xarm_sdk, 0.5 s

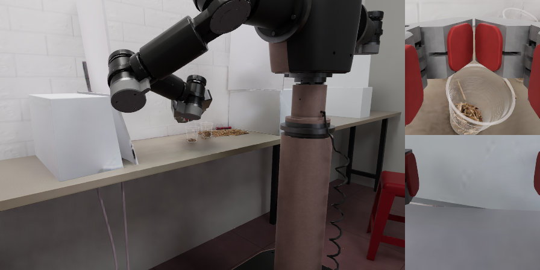R 420 -416 311, 31 1 -95, -95 0 -31, 106. L 528 84 101, 78 -49 -39, -44 -87 21, 8. Camera -456 808 258, 76 -62 -19, -64 -77 0
right.set_servo_cartesian([420.0, -415.9, 310.7, -161.9, 0.4, -89.6])
right.set_gripper_position(850)
left.set_servo_cartesian([527.9, 84.4, 101.1, 151.5, -64.0, -0.7])
left.set_gripper_position(61)

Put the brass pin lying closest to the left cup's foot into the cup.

right.set_servo_cartesian([419.4, -417.1, 308.9, -161.9, 0.3, -89.6])
left.set_servo_cartesian([560.2, 89.3, 97.0, 147.4, -43.5, 5.7])
left.set_gripper_position(57)
